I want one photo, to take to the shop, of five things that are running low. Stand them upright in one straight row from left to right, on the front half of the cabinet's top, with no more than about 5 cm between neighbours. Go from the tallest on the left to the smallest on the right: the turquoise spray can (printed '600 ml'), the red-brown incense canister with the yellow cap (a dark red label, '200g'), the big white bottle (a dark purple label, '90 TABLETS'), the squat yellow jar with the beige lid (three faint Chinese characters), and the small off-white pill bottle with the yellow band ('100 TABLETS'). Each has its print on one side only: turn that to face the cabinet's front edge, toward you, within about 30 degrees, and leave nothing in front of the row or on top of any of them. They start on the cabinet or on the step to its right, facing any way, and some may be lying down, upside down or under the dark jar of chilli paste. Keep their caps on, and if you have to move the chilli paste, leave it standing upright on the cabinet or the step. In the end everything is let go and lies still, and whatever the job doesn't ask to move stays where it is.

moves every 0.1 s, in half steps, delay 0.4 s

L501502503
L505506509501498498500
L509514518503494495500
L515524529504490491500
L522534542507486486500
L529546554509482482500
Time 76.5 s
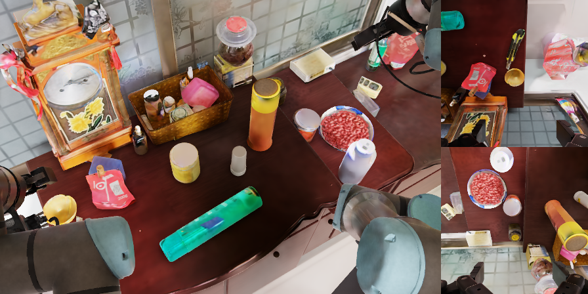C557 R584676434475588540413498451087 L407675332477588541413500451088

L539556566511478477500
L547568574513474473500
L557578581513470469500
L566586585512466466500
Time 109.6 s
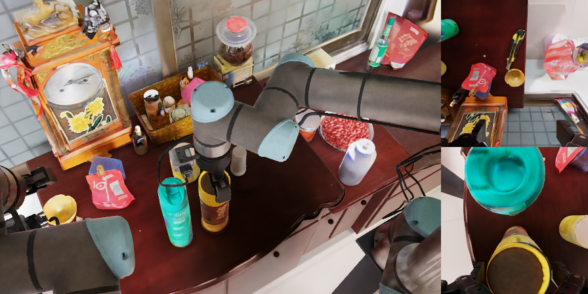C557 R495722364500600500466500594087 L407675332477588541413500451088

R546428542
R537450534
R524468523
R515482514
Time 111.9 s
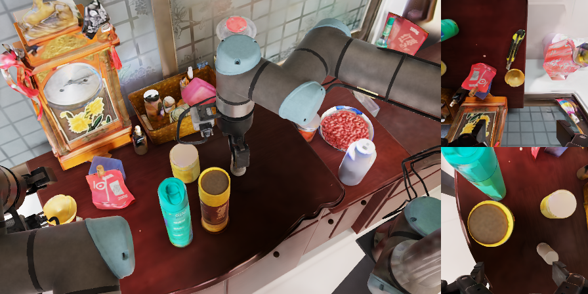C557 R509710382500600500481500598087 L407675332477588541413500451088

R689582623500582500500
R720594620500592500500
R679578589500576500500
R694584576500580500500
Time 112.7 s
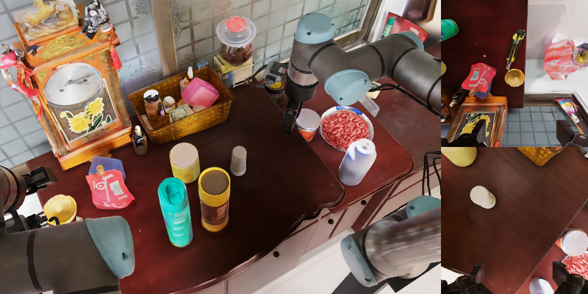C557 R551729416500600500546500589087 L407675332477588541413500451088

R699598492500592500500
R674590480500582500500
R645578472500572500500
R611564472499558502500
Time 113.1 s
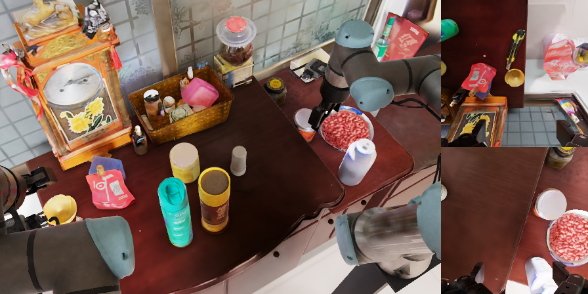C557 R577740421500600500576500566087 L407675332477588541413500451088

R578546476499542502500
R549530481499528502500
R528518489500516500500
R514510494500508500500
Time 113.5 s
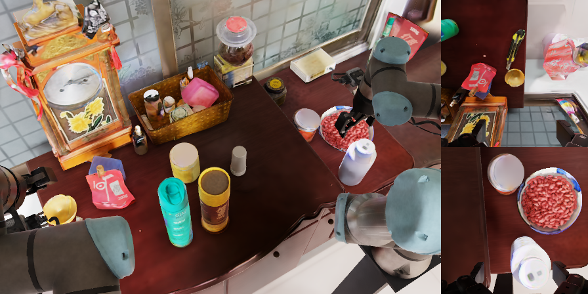C557 R597750419500600500593500537087 L407675332477588541413500451088

R506506496
R504504497
R501504498
hold
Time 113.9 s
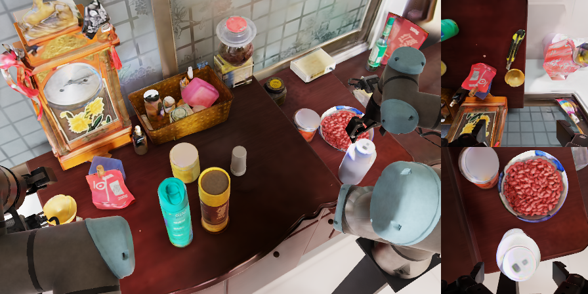C557 R603754417500600500596500527087 L407675332477588541413500451088

hold
hold
hold
hold
R502508496500500500491
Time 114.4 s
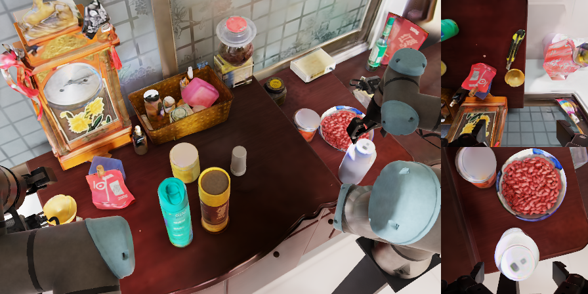C557 R604754417500600500597500526087 L407675332477588541413500451088

R503516495500500500491
R503526493500500500491
R503532493
R503536495
R502538496
R504538497
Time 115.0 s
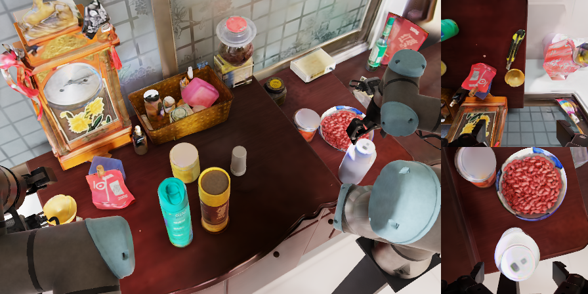C557 R604755416500600500597500526081 L407675332477588541413500451088

R503538499
R503534499
R500530500
R500524500
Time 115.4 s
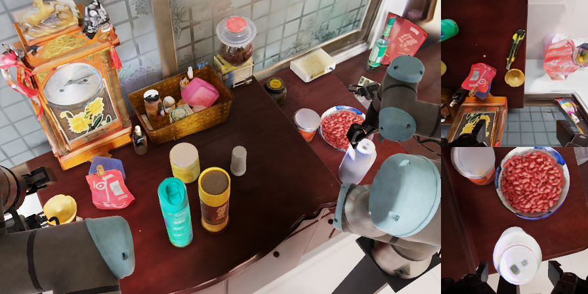C557 R604760416500600500597500526078 L407675332477588541413500451088

R500518500
R500512500
R500506500
R500502500500500500460
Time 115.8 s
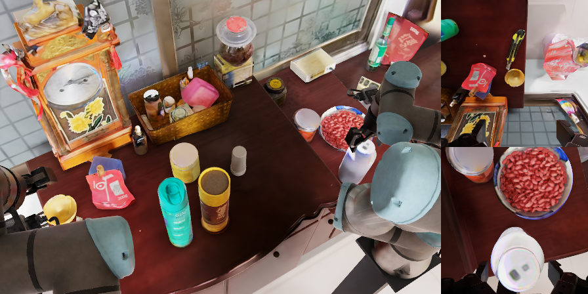C557 R604764416500600500597500526078 L407675332477588541413500451088

R500500500500500500460
R500498500500500500460
hold
R500498500500500500460
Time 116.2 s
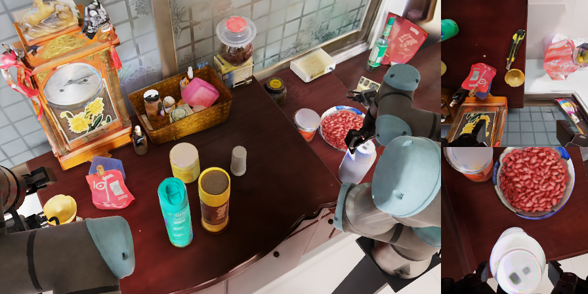C557 R604765416500600500597500526078 L407675332477588541413500451088

R500498500500500500460
R500492500500500500460
R500486500500500500460
R501474503500516500490
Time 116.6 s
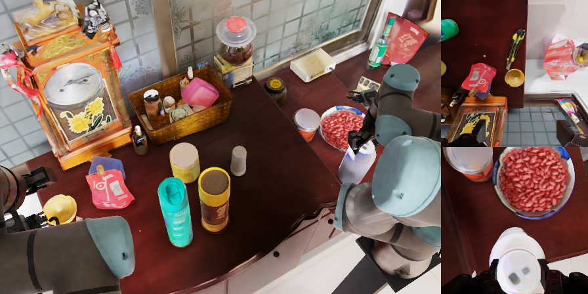C557 R604765416500600500597500526053 L407675332477588541413500451088

R501462503500532500490
R501442503500548500490
R501426503500560500490
R501394503500566500490
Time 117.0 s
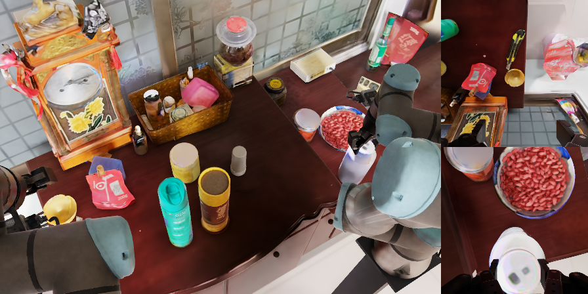C557 R604764415500600500597500525053 L407675332477588541413500451088

R501368503500568500490
R479360492500568500490
R458358482500568500490
R425370466501568498490
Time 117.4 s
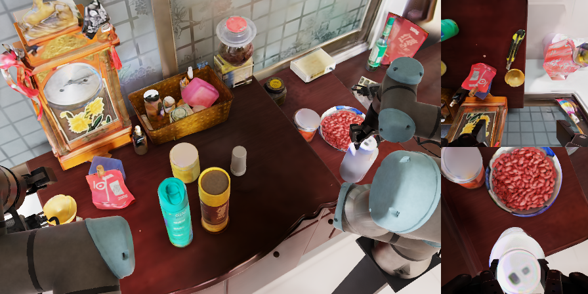C557 R604757415500600499600500505053 L407675332477588541413500451088

R400380454501570498490
R384390446501570498490
R375396442500570500490
R370400439502570501490
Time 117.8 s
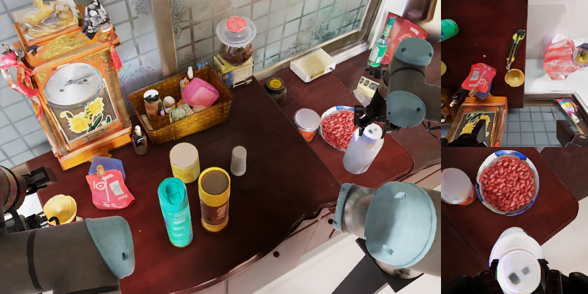C557 R601741414500600499597500477053 L407675332477588541413500451088

R368400438502570501490
R370406442502570501490
R374410443500568500490
R393424450500568500490
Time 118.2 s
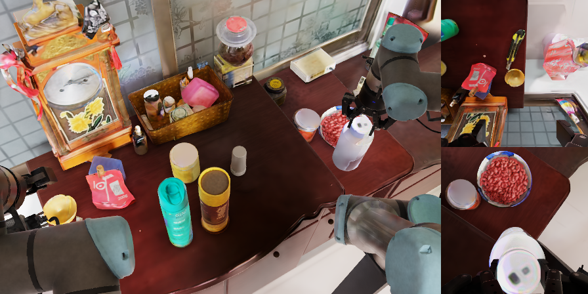C557 R587728408500600499587500450053 L407675332477588541413500451088

R409436458500568500490
R438454472500582500490
R461470484500596500490
R479484492500610500490
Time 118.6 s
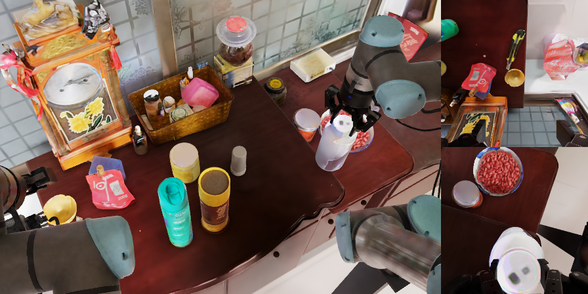C557 R572717401500600500569500427053 L407675332477588541413500451088

R488492497500618500490
R494496499500592500490
R496498500500564500490
R497498501500536500490
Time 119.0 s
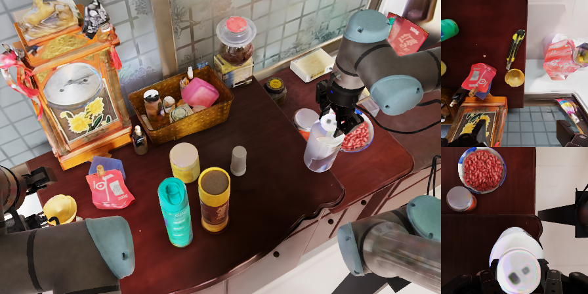C557 R565712398500600500539500408053 L407675332477588541413500451088

R499498502500518500490
R499498502500508500490
hold
hold
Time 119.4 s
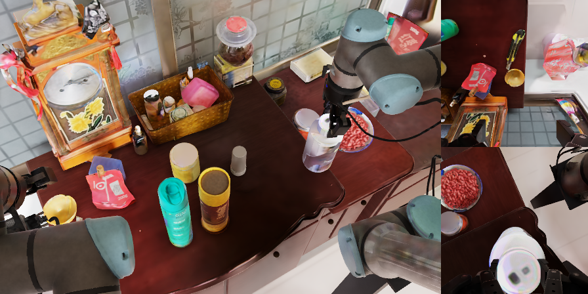C557 R564711397500600500504500400053 L407675332477588541413500451088

hold
hold
hold
R489506499
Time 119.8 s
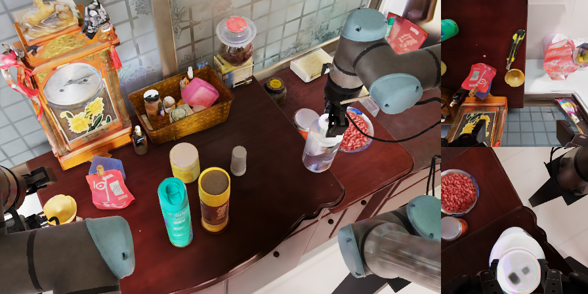C557 R564711397500600500500500400053 L407675332477588541413500451088

R454520498
R407540490
R355564474
R308590447
R282610414
R325590422
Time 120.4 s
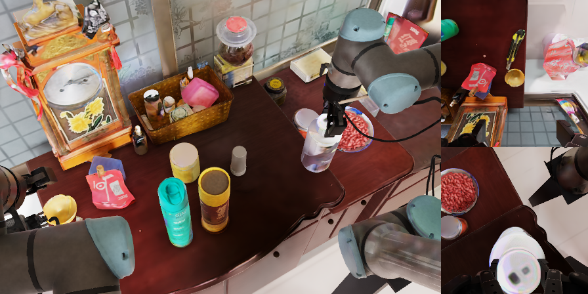C557 R561712398500600500500500400053 L407675332477588541413500451088

R331594400
R352588393
R381576402
R417556424
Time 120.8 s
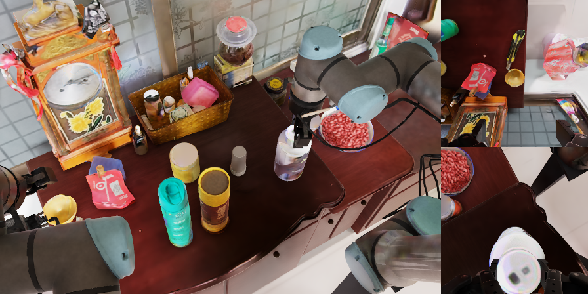C557 R539722392500600500500500400053 L407675332477588541413500451088

R451536450
R474522472
R489512486
R495508493
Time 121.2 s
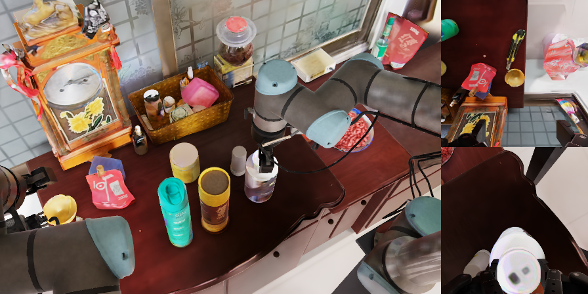C557 R522732381500600500500500400053 L407675332477588541413500451088

R499504497
hold
hold
hold
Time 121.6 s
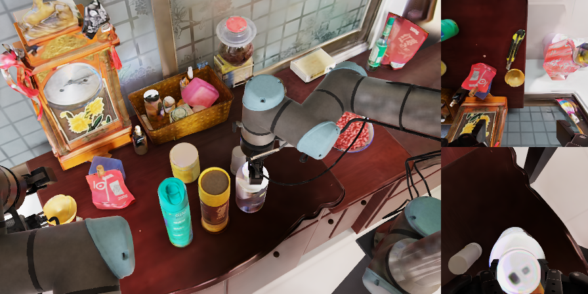C557 R519734377500600500500500400053 L407675332477588541413500451088

hold
hold
hold
hold
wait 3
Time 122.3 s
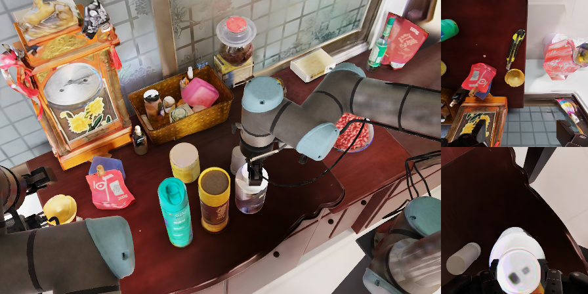C557 R519735377500600500500500400053 L407675332477588541413500451088

hold
R497506496
R498512495
R497516492
R498520490
R499520493
R498518495
R500514496
R499512497
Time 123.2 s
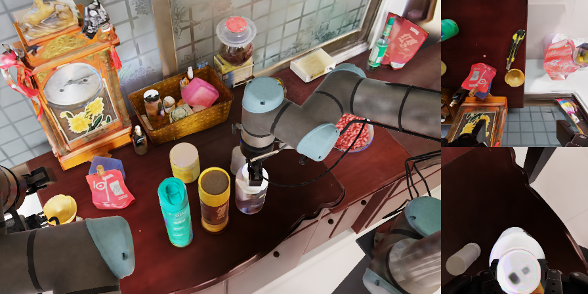C557 R519735377500600500500500400053 L407675332477588541413500451088

R499508497500500500526
R501506498500500500526
R501504498500500500526
R501502498500500500526
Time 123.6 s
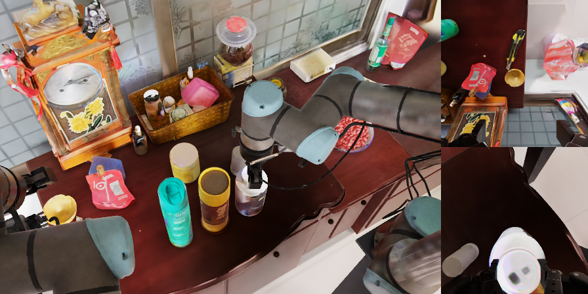C557 R519737376500600500500500400053 L407675332477588541413500451088

R500494500500500500533
R500486500500500500517
R500472500500500500508
R500458500500500500508
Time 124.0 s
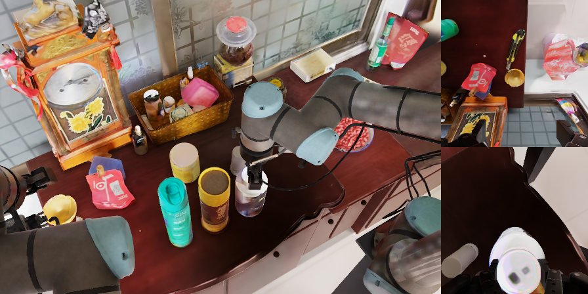C557 R519738376500600500500500400070 L407675332477588541413500451088

R507440508
R514424518
R536412544
R559406571
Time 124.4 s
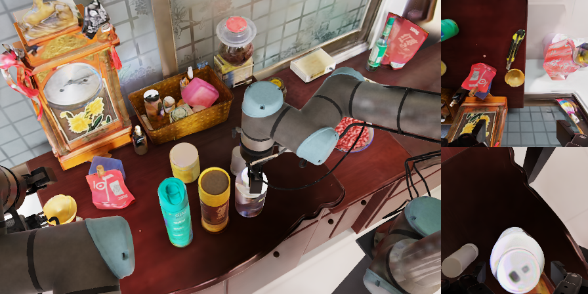C557 R519736376500600500500500400087 L407675332477588541413500451088

R578402591
R590400603
R596398609
R599398612
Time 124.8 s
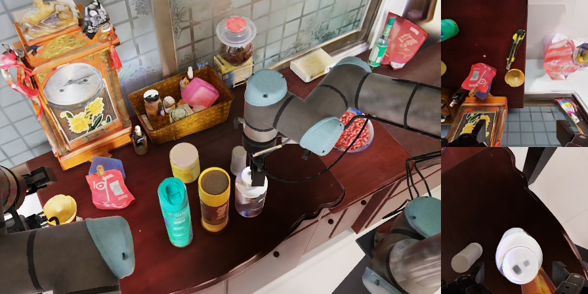C557 R521727379500600500500500400087 L407675332477588541413500451088

R590408599
R580420588
R555444560
R536462540
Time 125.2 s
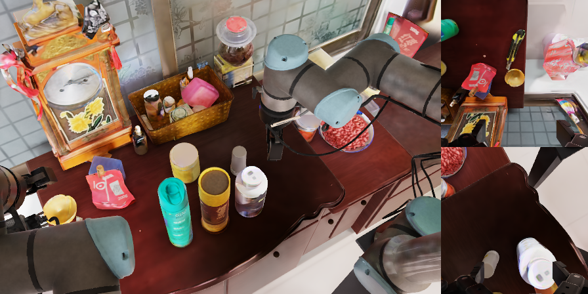C557 R532716391500600500500500400087 L407675332477588541413500451088

R521478521
R510488511
R506492505
R503496504
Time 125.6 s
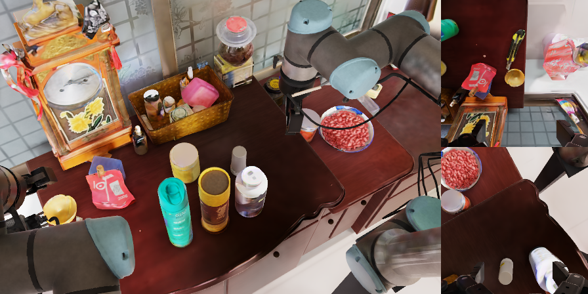C557 R540707401500600500500500400087 L407675332477588541413500451088

hold
hold
hold
hold
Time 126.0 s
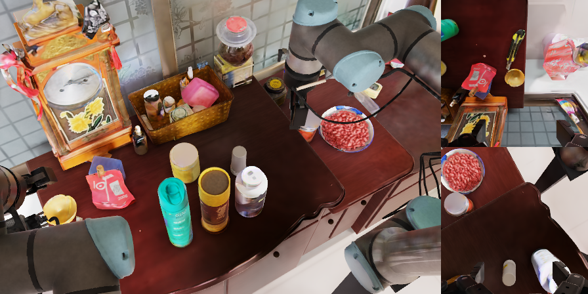C557 R542706402500600500500500400087 L407675332477588541413500451088

hold
R497510496496504500500
R494538495482516500500
R486578487461536499500
R479620479435558497500
R473654469409584496500
R466672461386608492500
R456674459366630484500
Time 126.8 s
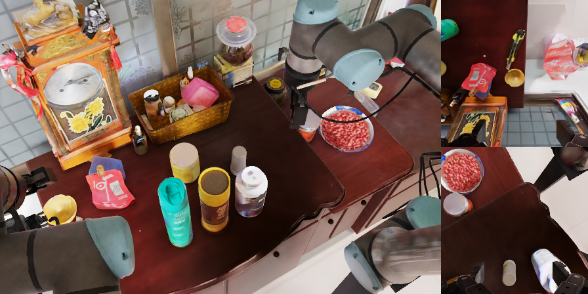C557 R541708402499600496497496400087 L407675332477588541413500451088

R448664466349648476500
R439644484337658465500
R434624512328662457500
R434606544323660452500
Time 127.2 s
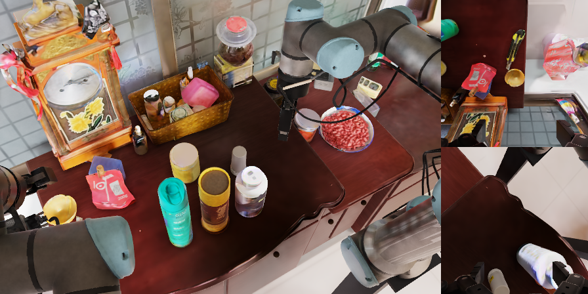C557 R538726399493591459463460416087 L407675332477588541413500451088

R440596573324650450500
R452588595332634452500
R467584604347616457500
R481574600371592464500
